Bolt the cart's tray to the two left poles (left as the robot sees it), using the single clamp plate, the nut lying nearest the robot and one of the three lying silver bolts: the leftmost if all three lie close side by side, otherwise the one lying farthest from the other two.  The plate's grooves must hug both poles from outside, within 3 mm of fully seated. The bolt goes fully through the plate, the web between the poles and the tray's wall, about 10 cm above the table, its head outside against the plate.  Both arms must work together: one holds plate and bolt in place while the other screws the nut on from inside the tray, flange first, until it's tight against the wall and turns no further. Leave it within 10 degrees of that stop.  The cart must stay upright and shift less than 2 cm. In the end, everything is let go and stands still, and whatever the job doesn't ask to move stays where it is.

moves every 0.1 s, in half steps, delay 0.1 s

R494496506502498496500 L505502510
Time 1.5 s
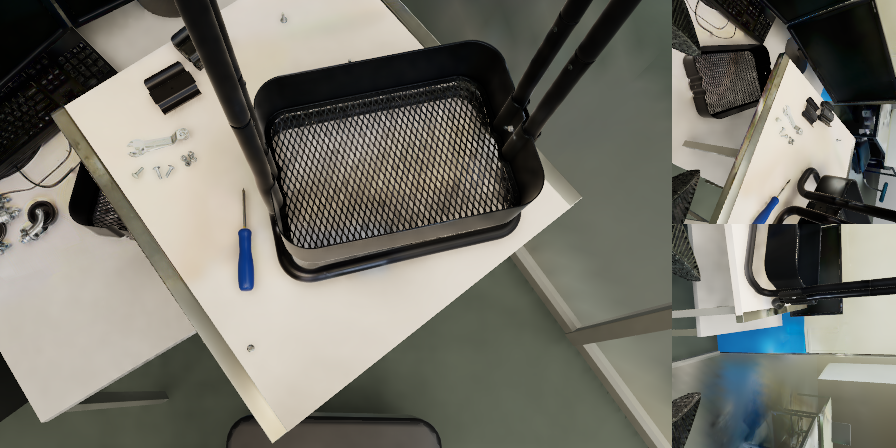C574 R639662253460529587591500542095e595670157 L391660264534557575591502458095e399673168

R489492513504498494500 L509504521500504500500
R485490519506496492500 L514504527
R485492519506496492500e501492488 L514504529498504502500e476482503
R485492519506496492500e501490484 L516504527498506502500e474480502
R485496515504496492500 L511506523498506502500
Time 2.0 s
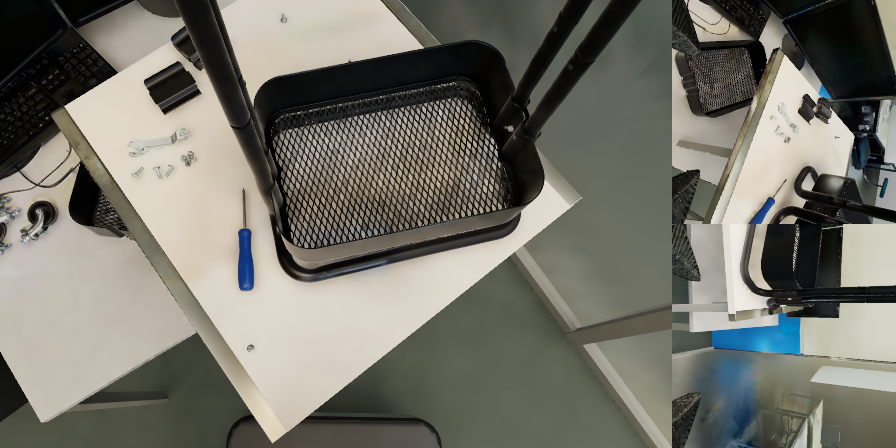C574 R636660257459528587589493544095e595670157 L393660270535558574589502455095e396672170

R485494517506496492500 L512508525
R487492515506496494500 L511504523498504500500
R487494515506496494500 L511502523e483488513
R485492515506498492500e500496494 L512504525500504500500
R485492517506498492500e502496494 L512506525498504500500
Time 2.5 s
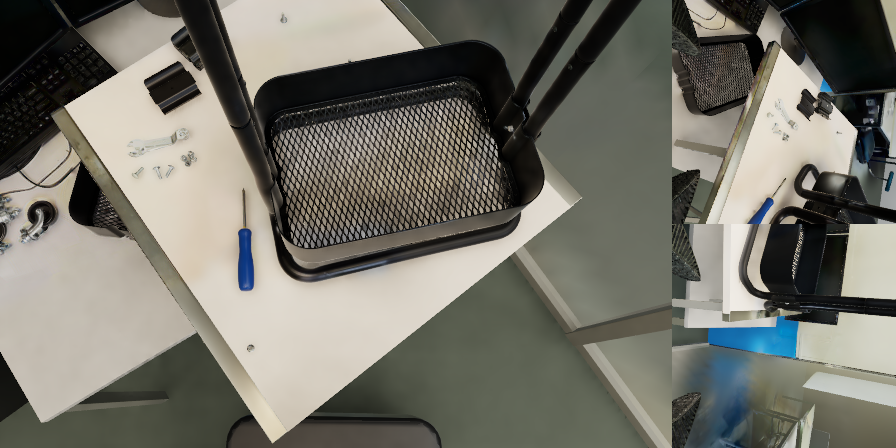C574 R633658261458526587587484546095e595670157 L396662276537559572588502453095e392669173

R483494515504496492500 L514504527498506500500
R483494517504494492500 L516504527
R483490517506496492500 L514504527500504500500
R483490517506496492500 L514504527500506500500
R487492515506496492500 L511504523
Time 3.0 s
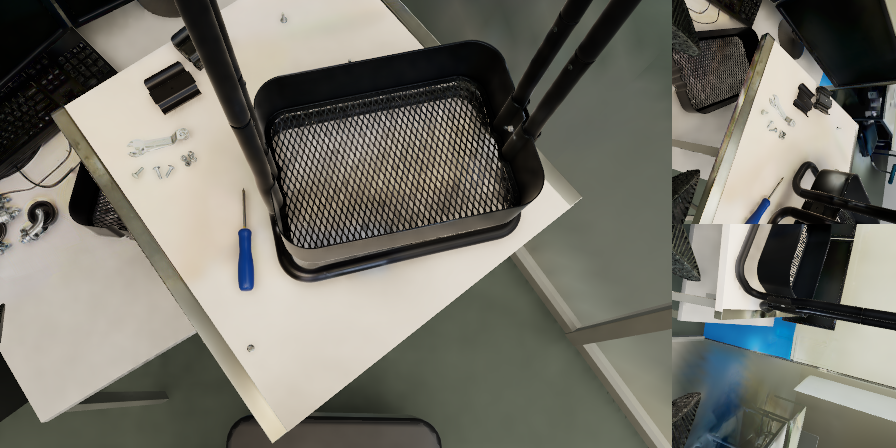C574 R629656264457525587584477549095e595670157 L399663283540560570586502449095e390668178

R487494515506496494500 L511504523498504502500
R485492517506498494500 L514504525
R483490517506498492500 L514504527500504500500
R483490515506496492500 L514504527500506500500
R483492517506496492500 L514504527
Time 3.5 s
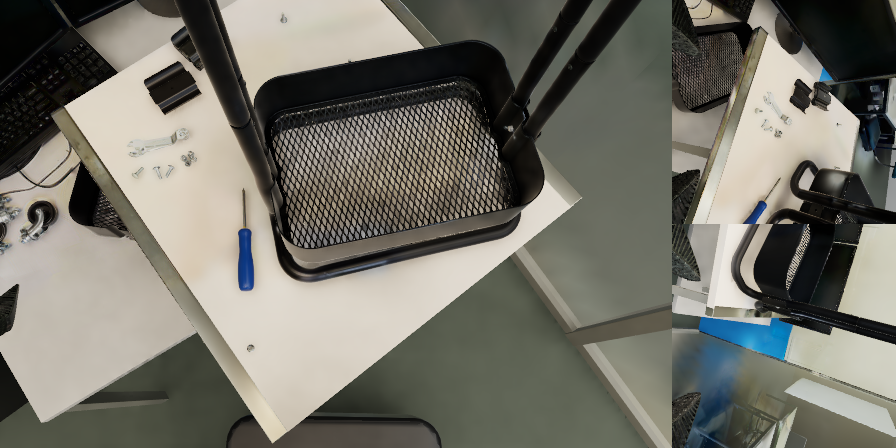C574 R625654268456524586581469550095e595672159 L402665289541561568584502447095e387667184

R483492517506496492500 L514504527498504500500
R483490517506496492500 L516504527498506500500
R487492513506496492500 L509504523
R485492513506496492500 L511504523
R483492515506496492500 L512504525500504500500
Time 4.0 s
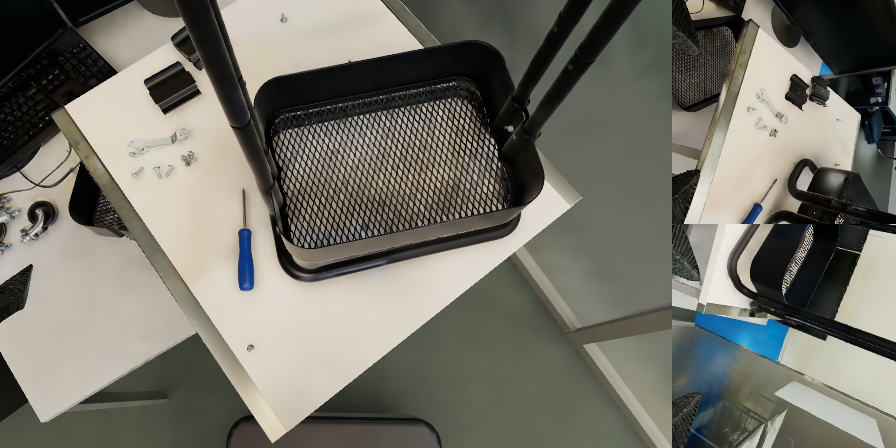C574 R622652271455523586577461551095e595672161 L404666295543561566583502444095e386666189

R481490517506496492500 L514504527498506500500e487486521
R481490517506496492500 L512504529e487486521
R481490515506496492500 L512504527500504502500
R483492515506496492500 L514504527500506502500
R483492515508496492500 L514506527
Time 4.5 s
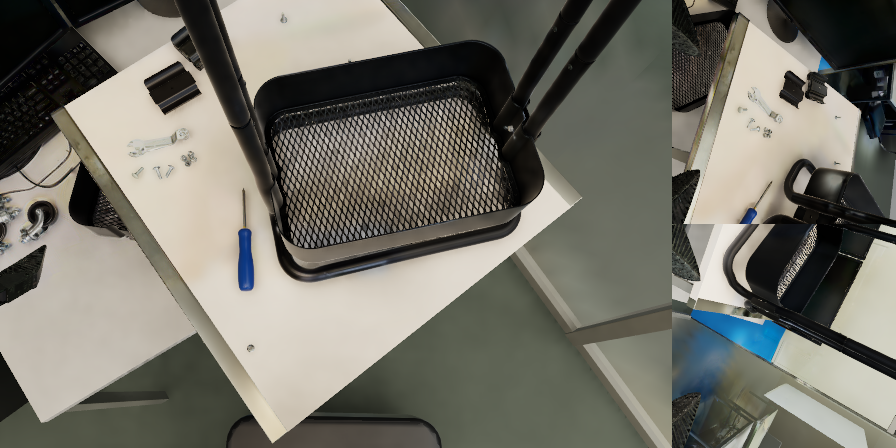C574 R618650275454523586572454551095e595673162 L408668302545562564581502441095e384664194

R485492515506498494500 L511504523498504500500
R483492513506498494500 L513504523
R481492513506496492500 L512502525500504502500
R481492515506496492500 L514504527500506500500
R481490515506496492500 L512504527
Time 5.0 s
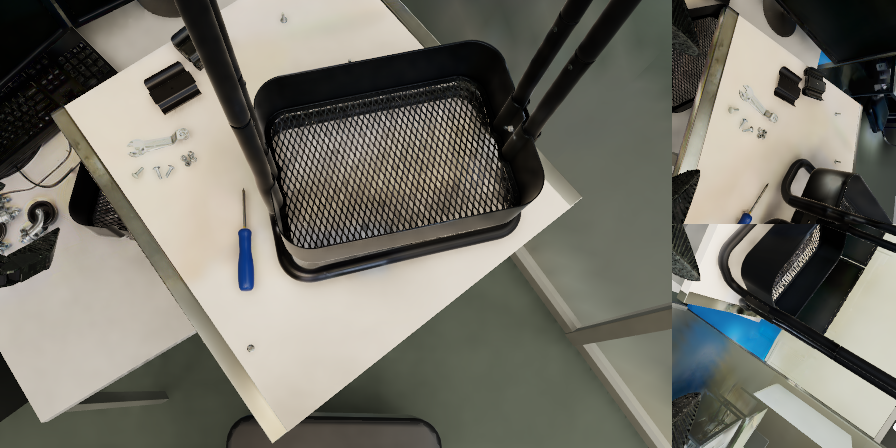C574 R614648278453522585568447551095e595674164 L411669308547563561578502438095e383662200

R481490515506496492500 L512506527500504500500
R481490515506496492500 L514504527500506502500
R481492513506496492500 L514506529
R483492511506496492500 L511504523498504500500
R483492511506496494500 L511504523498504500495e493486520
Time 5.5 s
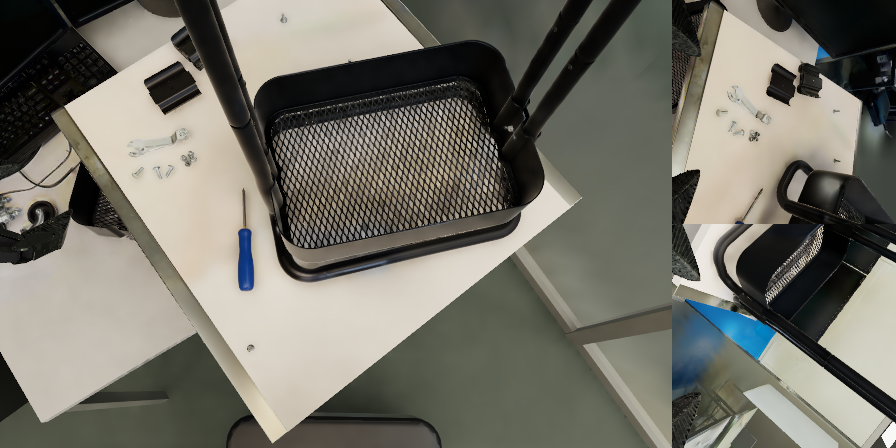C574 R609646281451521585562440550095e595674166 L413671314549564559576502435095e383661205

R481492513506496492500 L510502525500504502495
R479492515506496492500 L512504527500504502500
R479490513508496492500 L514506527498504500500
R479490513508496492500 L514506527498504500500
R479492513506496492500 L512504527500504502500
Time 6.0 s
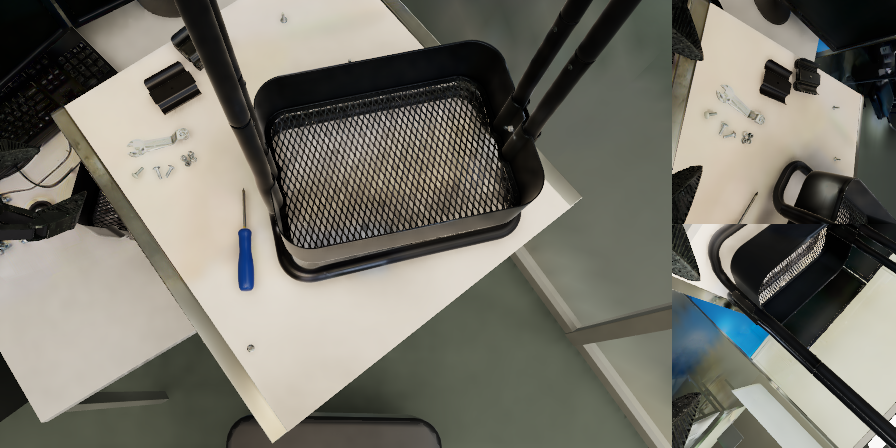C574 R605644284450520584556433549095e595675168 L416673320550565557574501433090e382658211

R479492513506496492500 L512504527500506502500
R483492511506498494500 L509504523
R483492511506498494500 L509504523
R481492511506496492500 L512506525500504500500
R479492511506494492500 L512506527
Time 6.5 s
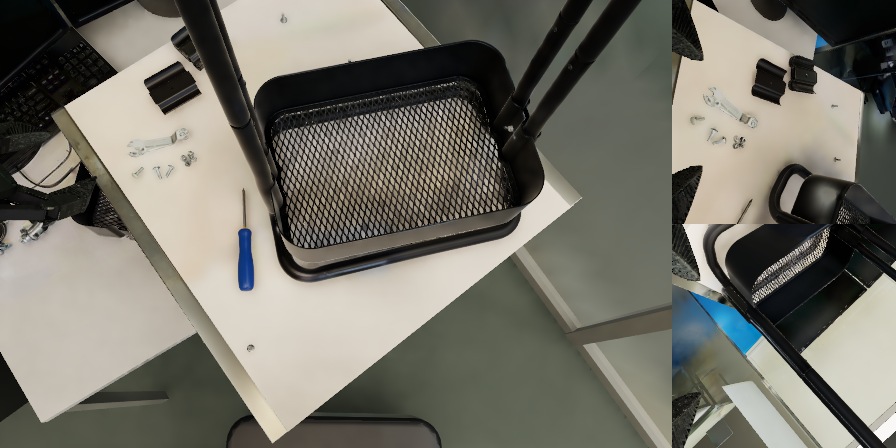C574 R600643287449520584551428547095e596675169 L419674326551566555572502430090e383656216

R479492511506496492500 L512508527498504500500
R479492511506496492500 L514506527498506500500
R477492511508496492500 L514506527
R477492513508496492500 L512506529500504502500
R481494509506496494500 L511504523
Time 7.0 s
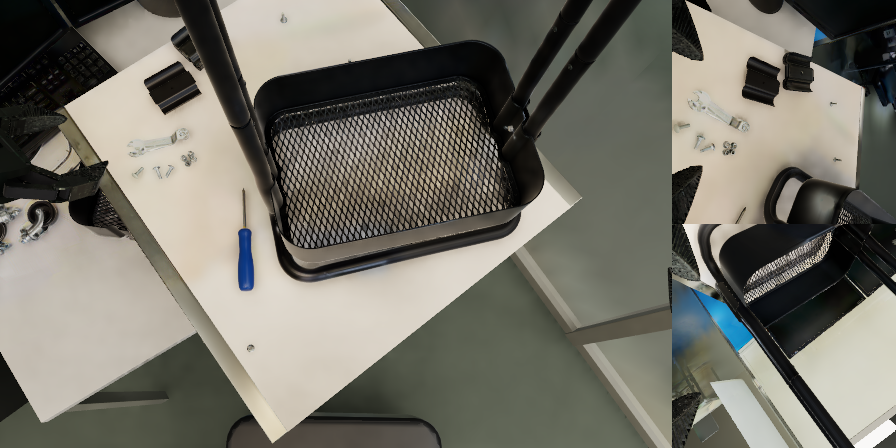C574 R595641290448519583544422545095e596675171 L421677333553567552569502428090e385655222

R481492509504496492500 L511506523500504500500
R481492509506496492500 L512508525
R477490509508496492500 L514510525498504500500
R477494511506496492500 L514508525498506500500
R477492509506496492500 L514506527
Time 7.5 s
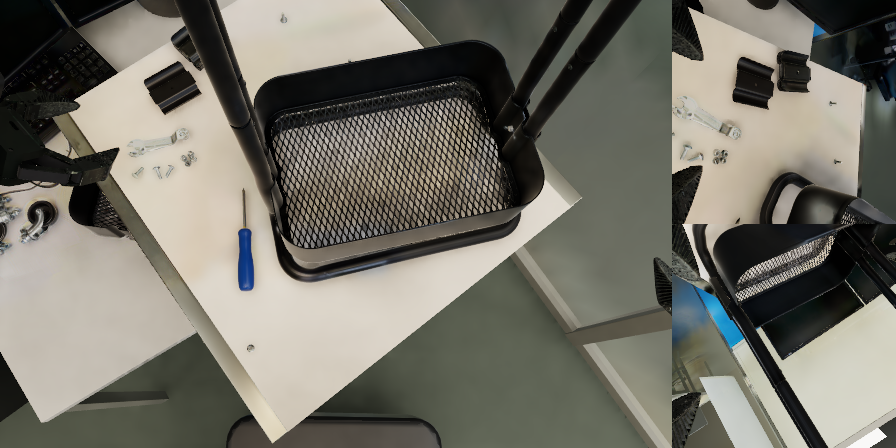C574 R590640292446519582537418543095e597675173 L424679338554568550567501426090e387653228

R477492509506496492500 L514508527500504500500
R477492509506496492500 L516508527500506502500
R481494509506496494500 L511506523
R480494507506496492500 L511506523500504500500
R479494509506496492500 L511510523
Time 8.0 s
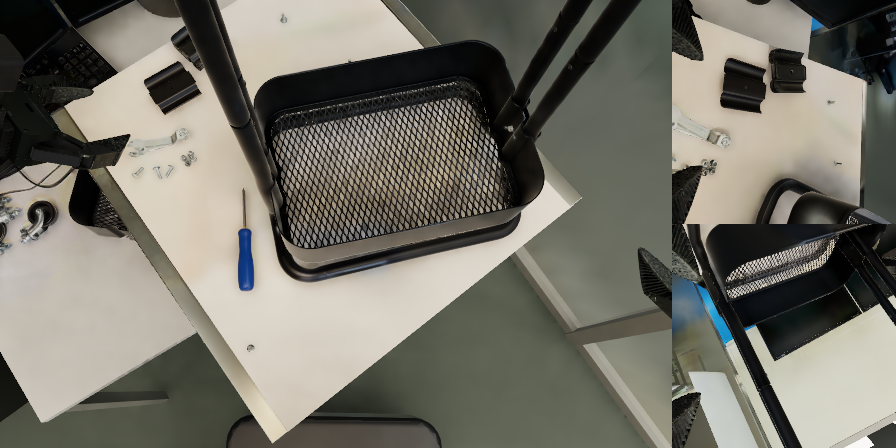C574 R586639294445519581530414540095e598675175 L426681345555568548564502423090e390652234

R477492509506496492500 L512512525498504500500
R474492508508496492500 L512512525
R474492508508496492500 L512510527498504500500
R476494507506496492500 L514510525498506500500
R476494507506496492500 L514508525
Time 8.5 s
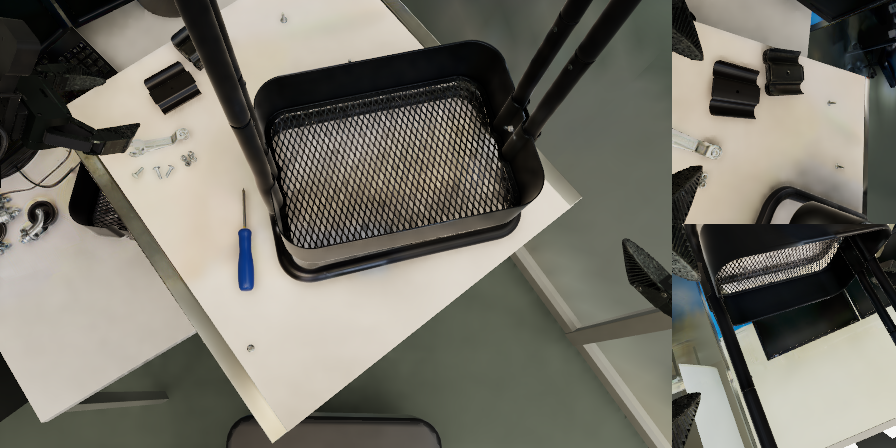C574 R580637296444519581522410537095e599675177 L429685351557570544561500421090e394651239

R478494507506496494500 L509508521500504500500
R480494505506496494500 L509510518
R482494505504496494500 L507512516500502502500
R482496505504498494500 L507512516
R484496505504498494500 L507510514500504500500
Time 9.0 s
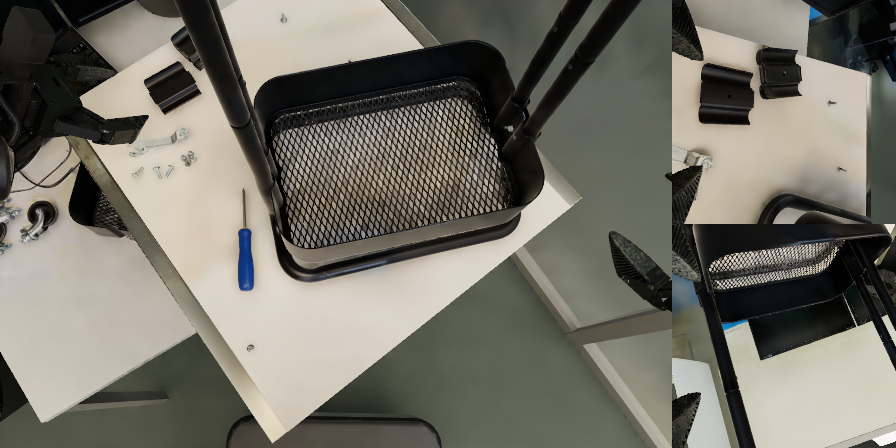C574 R576636298443519580516407534095e599674179 L430688355557570543560501420090e398649244

R484496503504498496500 L505508512
R488496503504498496500 L505508512
R488496503504498496500 L505506510498502500500
R490496503 L505506510
R488498503504498498500 L505504510
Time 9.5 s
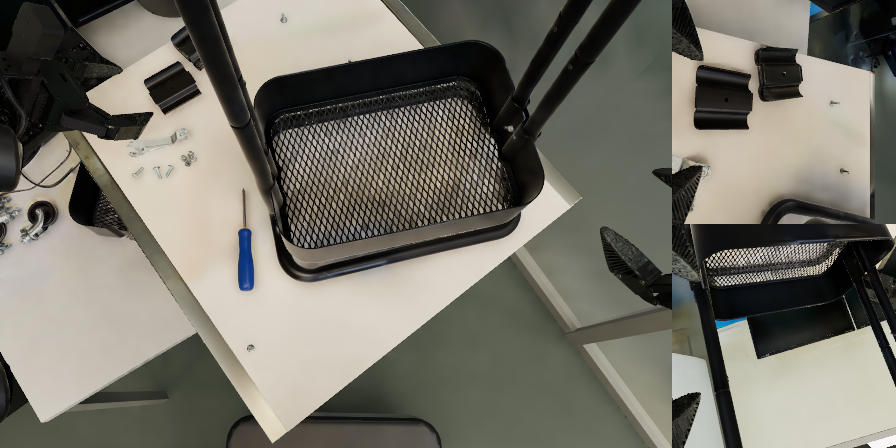C574 R573636299443519580513406532095e600674180 L431690357558570541558500419090e401648246

R490498503504498498500 L506504508
R492498502502498498500 L504504506500502500500
R494498502 L502504506
R494498502502498498500 L502504506
R494500502 L504504506500502500500
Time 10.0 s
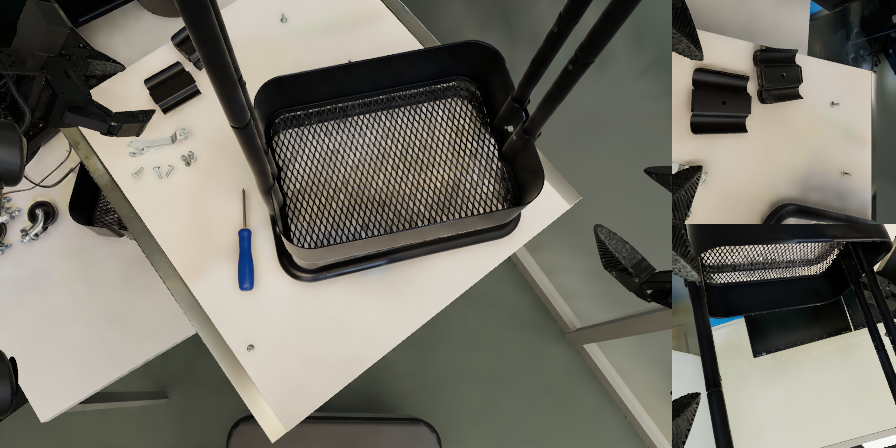C574 R571635299442519579511405530095e600674180 L431692359558571541558500418090e402647248

R496500502502500498500 L504502506
R496500502 L504502504
R496498500500498498500 L504502504
R494498500 L504502504
R496498502502500498500 L502502506500502502500
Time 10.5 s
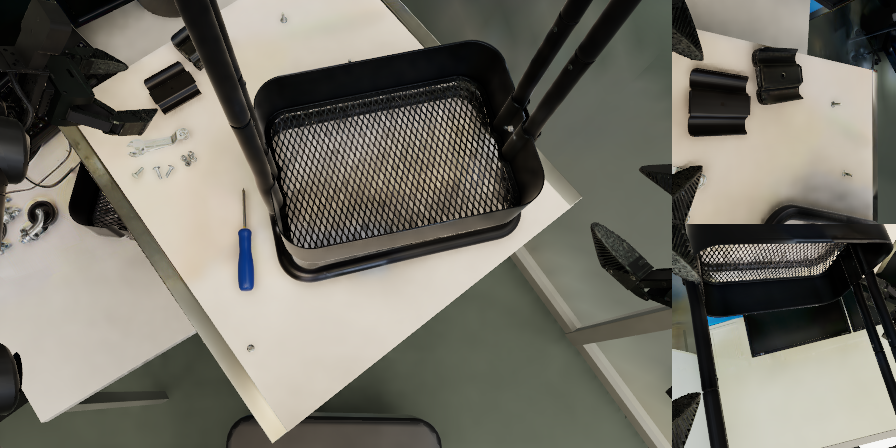C574 R570635299442519579509405530095e600674181 L432693360558571540557499418090e404647249

R496500502 L502502506
R494500500502498498500 L504500504
R492498500 L504502504
R494498502 L504502504
R496498502 L504502504
